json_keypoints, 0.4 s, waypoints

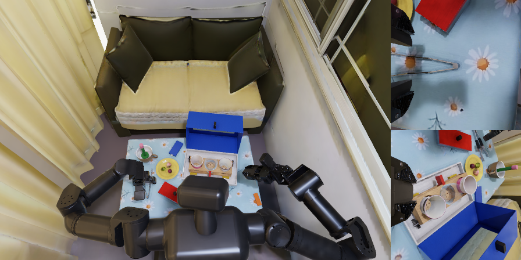R 331 -246 248, 41 59 -70, 82 -57 -1, 0. L 355 300 76, 13 0 -99, -7 100 0, 53. Camera -143 45 1392, 54 -3 -84, -5 -100 1
{"right": {"points": [282.4, -316.7, 332.0, 323.1, -240.4, 248.2, 339.4, -251.9, 248.1]}, "left": {"points": [339.7, 299.3, 195.1, 352.6, 336.1, 76.0, 357.4, 263.4, 76.3]}}

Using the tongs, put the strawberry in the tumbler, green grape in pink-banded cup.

{"right": {"points": [282.4, -316.5, 332.1, 323.0, -240.3, 248.2, 339.4, -251.8, 248.1]}, "left": {"points": [348.6, 303.6, 139.6, 363.0, 342.3, 21.1, 367.9, 268.8, 20.5]}}
